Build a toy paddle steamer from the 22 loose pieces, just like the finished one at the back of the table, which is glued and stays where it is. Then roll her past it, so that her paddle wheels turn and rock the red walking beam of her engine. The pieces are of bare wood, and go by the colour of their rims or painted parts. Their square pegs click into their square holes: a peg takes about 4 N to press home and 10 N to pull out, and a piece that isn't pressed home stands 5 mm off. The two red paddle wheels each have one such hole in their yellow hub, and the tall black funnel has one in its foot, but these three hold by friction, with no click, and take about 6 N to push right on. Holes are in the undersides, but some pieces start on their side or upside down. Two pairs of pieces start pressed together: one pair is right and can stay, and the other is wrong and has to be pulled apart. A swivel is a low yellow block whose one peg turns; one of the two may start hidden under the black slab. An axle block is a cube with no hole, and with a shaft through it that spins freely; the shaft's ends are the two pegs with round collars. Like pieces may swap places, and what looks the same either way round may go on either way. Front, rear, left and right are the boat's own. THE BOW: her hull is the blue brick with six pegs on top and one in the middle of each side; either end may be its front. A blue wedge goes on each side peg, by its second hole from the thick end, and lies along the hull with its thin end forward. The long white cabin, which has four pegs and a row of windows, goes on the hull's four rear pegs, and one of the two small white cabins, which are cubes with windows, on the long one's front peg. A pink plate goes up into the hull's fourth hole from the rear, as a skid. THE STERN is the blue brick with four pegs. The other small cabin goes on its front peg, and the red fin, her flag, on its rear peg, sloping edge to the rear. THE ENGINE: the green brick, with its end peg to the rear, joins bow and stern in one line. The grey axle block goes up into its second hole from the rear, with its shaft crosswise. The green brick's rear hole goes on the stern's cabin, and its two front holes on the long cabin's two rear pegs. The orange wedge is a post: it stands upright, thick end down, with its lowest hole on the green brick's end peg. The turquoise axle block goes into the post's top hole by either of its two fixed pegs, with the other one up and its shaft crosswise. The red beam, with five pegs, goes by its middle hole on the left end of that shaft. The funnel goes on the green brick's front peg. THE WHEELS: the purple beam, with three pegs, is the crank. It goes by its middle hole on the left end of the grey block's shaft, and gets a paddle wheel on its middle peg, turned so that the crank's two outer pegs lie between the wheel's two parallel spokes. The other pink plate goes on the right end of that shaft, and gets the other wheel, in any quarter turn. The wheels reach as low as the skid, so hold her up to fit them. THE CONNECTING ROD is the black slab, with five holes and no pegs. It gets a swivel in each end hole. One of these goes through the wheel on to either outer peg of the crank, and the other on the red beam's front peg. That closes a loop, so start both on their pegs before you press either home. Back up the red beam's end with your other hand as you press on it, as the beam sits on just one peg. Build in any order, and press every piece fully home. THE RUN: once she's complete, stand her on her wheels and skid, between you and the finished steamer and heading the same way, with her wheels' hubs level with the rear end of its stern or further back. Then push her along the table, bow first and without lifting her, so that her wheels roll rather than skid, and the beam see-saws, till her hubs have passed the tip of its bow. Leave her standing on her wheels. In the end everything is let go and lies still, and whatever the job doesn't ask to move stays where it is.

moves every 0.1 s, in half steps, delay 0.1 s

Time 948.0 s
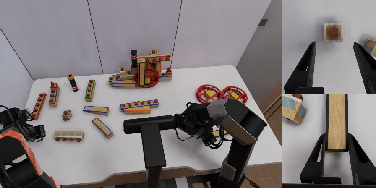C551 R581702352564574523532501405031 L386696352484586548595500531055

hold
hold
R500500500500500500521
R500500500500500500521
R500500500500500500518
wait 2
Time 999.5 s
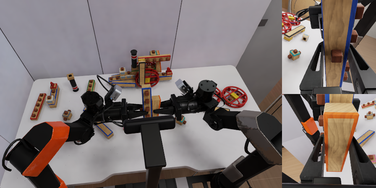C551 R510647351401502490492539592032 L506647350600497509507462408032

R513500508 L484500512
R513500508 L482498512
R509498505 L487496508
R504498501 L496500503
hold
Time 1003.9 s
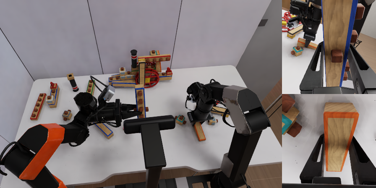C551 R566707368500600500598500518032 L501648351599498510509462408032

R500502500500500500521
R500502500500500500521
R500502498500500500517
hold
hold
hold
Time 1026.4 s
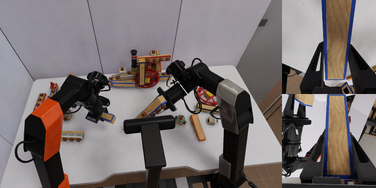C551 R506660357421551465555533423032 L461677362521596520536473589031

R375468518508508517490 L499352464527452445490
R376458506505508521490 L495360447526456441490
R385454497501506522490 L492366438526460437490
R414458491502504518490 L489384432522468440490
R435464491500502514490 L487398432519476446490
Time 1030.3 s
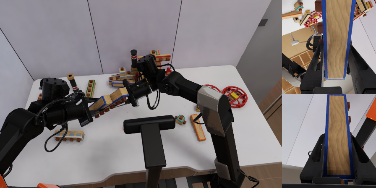C551 R471647357410534474540543419032 L466640350559556558461457581031

R495492489502496502490 L511512511
R495490489 L511508509
R496490487 L509506507
R496492487 L505506505
R496492487 L505506505
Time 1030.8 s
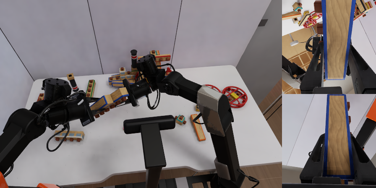C551 R471647358410534474540543419032 L466640351558556559461456581031

R496492487 L505506505
R496492487 L505506505
R495494489 L503506504
R497494490 L504506503
R497494490 L504504503
R495494489 L504504503
R495494489 L504504503
R495494489 L504504503
R495494489 L504504503
R495494489 L504504503
R495494489 L504504503
R495494489 L504504503
R499500496500500500521 L500500500
R502506502500502500521 L498496498502500500490
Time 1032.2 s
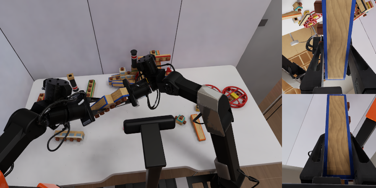C551 R471647358410534473540543419033 L467641351559556559461456581031

R504508503500502498517
R508516513499506494500 L498490498
R506514515499506496500 L496486497
R506514515499506496500 L497486496
R530504520499504496500 L496486497
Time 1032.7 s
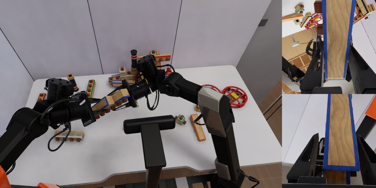C551 R471646356410532472541545421051 L467642352558558558461457582031

R553494525499504496500 L496486497
R559484526 L497486496
R552482521 L499490496
R530492514 L498494498
R513500510
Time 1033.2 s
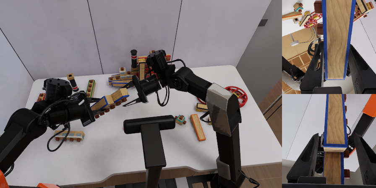C551 R480643359410533473540544420051 L467641351558556559461456581031

R505506505
R503506506
R503506506
R503508506
R501508504
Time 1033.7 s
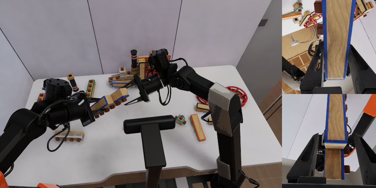C551 R481642360410533473540545420051 L467641351558556559461456581031

R501506504
R501504504
hold
hold
hold
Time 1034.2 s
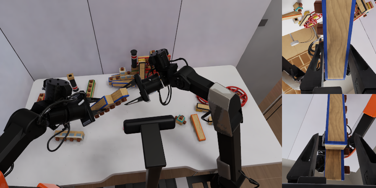C551 R482643360410534474540544420051 L467641351558556559461456581031

hold
R498506502518498500500
R497514506534496500500 L498500502
R497518508553492499500 L494480483
R497522510567488499500 L489460464
R499520510573484497500 L499472460494498499490
R500518512577482494500 L509496463488494498490
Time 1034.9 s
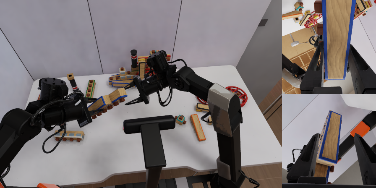C551 R481648364411543486544575450051 L465637348557557559460456581031

R503516510576482490500 L519572478470512514490
R503514508574480489500 L523626493456530525490
R507510509574476488500 L514660518444530525490
R509510509573476483500 L508670533439526522490
R511512509571474479500 L496638558456514514490
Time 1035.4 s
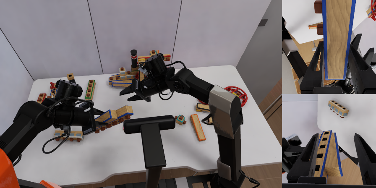C551 R483652368417556506556581520051 L469655344558575532480475595031

R509510507570472477500 L492606578473502507490
R513508510568472475500 L489572567486498502490
R513506508568470473500 L490554545490498503490
R515504506566468470500 L493534519492498503490
R516506504563468468500 L497518504494500501490
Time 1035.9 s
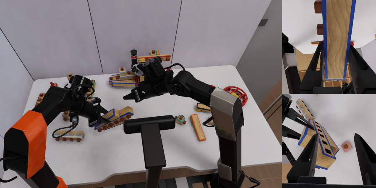C551 R486656372428564526557534575051 L468673357556581519485488598031

R520506505561468466500 L499510496
R520504505560466461500 L499508496
R520500505560464459500 L501508496
R518500504558464459500 L501506496
R516500500556462461500 L501506496
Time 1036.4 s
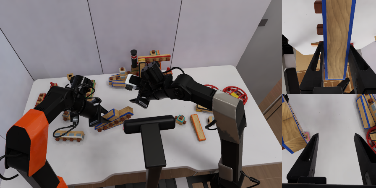C551 R491658375441568543528467590051 L467674357556581518485489598031

R512500498554460459500 L500504498
R509500491552458460500
R502502486551454462500
R493506473551448468500
R489510464548444472500 L500500500
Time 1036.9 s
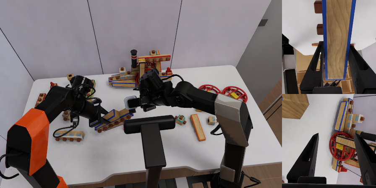C551 R494659374447565554474426563051 L467675357556581517485490598031

R485514448549442480500
R480516437548438490500
R489516432541444493500
R498512439539452495500
R501504450532464500500
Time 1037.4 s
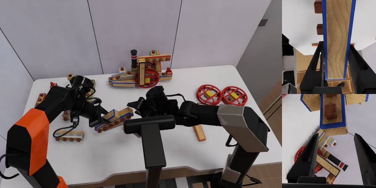C551 R490665362430553548442418505051 L467675357556581516485490598031

R503502462522476501500
R503498478512488502500
R501496490504496503500
R501496496
R499498496
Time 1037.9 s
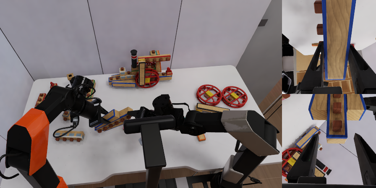C551 R490666356423547544442420485051 L467675357556581516485490598031

R499498496
hold
hold
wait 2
R489508507
R478514513
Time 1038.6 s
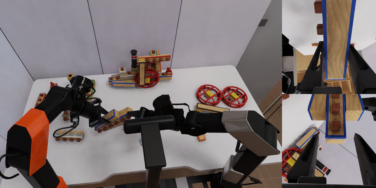C551 R490665356423546544443419485051 L467675357556581516485490598031

R476518515
R478522517
R476518517
R473518519
R474518517
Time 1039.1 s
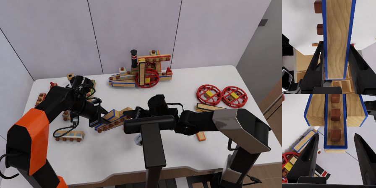C551 R485668358422546543444419485051 L467675357556581516485490598031

R478518517
R486512512
R493506507
R497502504
R497500504
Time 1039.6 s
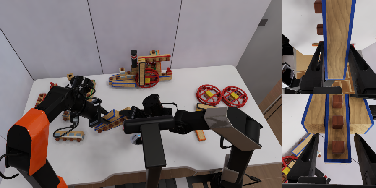C551 R482670360423546543443419485051 L467675357556581516485490598031

R497500504
R499500504
hold
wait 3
R500500500500498500460
R500500500500498500460
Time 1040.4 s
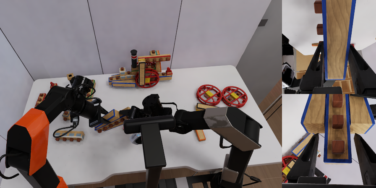C551 R482671360423546543443419485045 L467675357556581516485490598031

R500500502500500500463
R500500500500500500470
R500500500500500500470
R500500500500500500470
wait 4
L500500500500500500519
L500500500500500500520
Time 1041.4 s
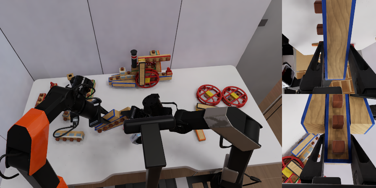C551 R481671360422546543443419484032 L467675357556581517485490598032

L500502500500500500516
R498494500 L498502498
R500490500
R500490500
R498490500
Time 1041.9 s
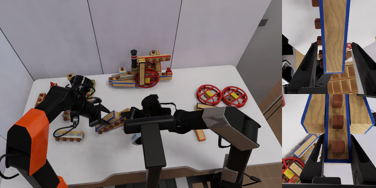C551 R481672360423548542442420485032 L468675357556581517485490598050

R500494500 L485478494
R500496500 L467454488
L463446491
L465450493
L480472497
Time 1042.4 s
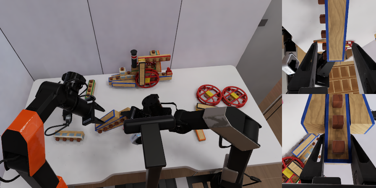C551 R481671360423547543443420485032 L462668355556581516486490599050

L492490503
hold
hold
hold
R492512497485500504490 L481508506512508504478
R487522492471502508490 L462510511527518508478
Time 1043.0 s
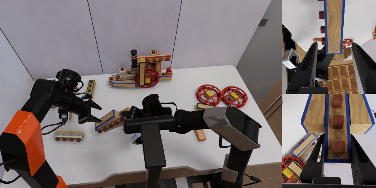C551 R481671360422547542443419486032 L460665355556581518487488598045

R479542489450504512490 L434518514540524515488
R477558487436504512490 L418522511552530521500
R477564487429506507490 L407526504555532525500
R479566487425508504490 L404528497554532531500
R481562487425508502490 L405528488554530537500
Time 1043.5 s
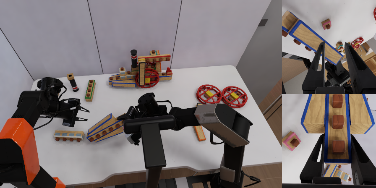C551 R476680356417553519454417532032 L443672358550580534522450584028

R486562486423508500490 L408530480551530539500
R490558487424510496490 L415530471549530545500
R492556487424510494490 L418532467546528548500
R494550485424510492490 L427534460542530552500
R498548488425512490490 L431536457539528556500
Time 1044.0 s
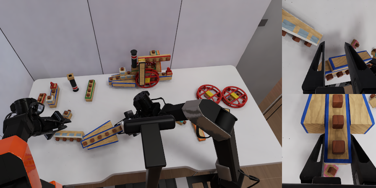C551 R473690351416554489461456581032 L422680353534577554568440542028

R501548490433510489490 L438538452535528559500
R503546492443506489490 L442538448530526560500
R503554494465504491490 L452536449524524560500
R500560498483502494490 L458536450521520559500
R503550494491500495490 L470534464514516548500
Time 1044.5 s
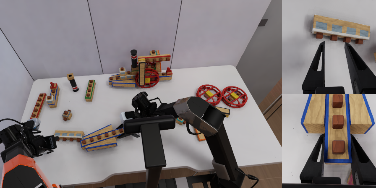C551 R472698350418549472467498594032 L409690343513572568598479503028

R505536495495498495490 L479534475507510537500
R504516497 L490530499503506521500
R503508496 L500526514
R503506496 L504516513
R503506496 L505510505
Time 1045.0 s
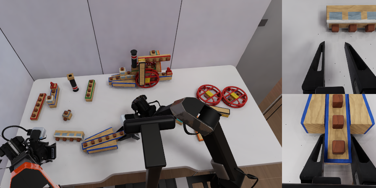C551 R472703349418550471467501594032 L405697340502570572600502496028

R504506497 L502504500
R504506497
R502506498
R502504498
hold
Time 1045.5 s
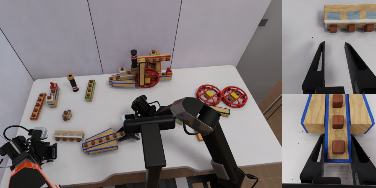C551 R473703349419550470466502594032 L405697341502570572600502495028

hold
hold
R500510500
R500518500
R500516500
R500508500
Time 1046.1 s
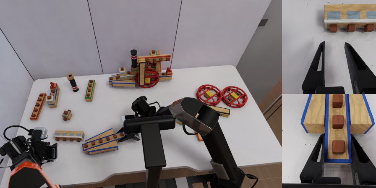C551 R473705349419550470466502594032 L405698341502570571600501495028

R500504500
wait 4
L499510510
L499520520
L503526521
L506526519
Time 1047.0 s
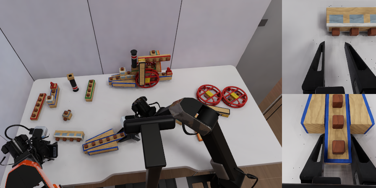C551 R473705349419550470466501594032 L405699343501569572600502496028

L504526519
L503526521
L504524519
L504524517
L503516508
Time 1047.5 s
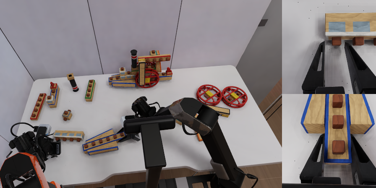C551 R473705349419550470466501594032 L405704348502569572600502496028

L504510501
hold
hold
hold
L500500500500500498473
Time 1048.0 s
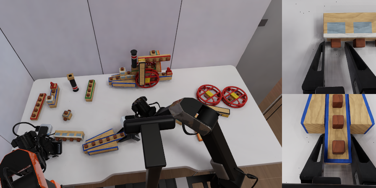C551 R473705349419550470466501594032 L406706349502570571600501495028

L500500500500500498473
L500500500500500500487
L500500500500500500488
L500500500500500500488
hold
L500480502
L499462504502502502490
L498454502
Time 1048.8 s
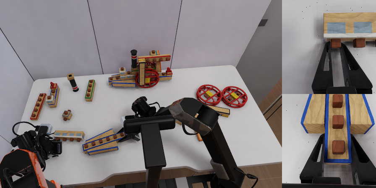C551 R473705349419550470466501594032 L406705348504572570600500495013

L494450503505500505490
L496466503505498505490
L497480504505500505490
L500492502
L500494502
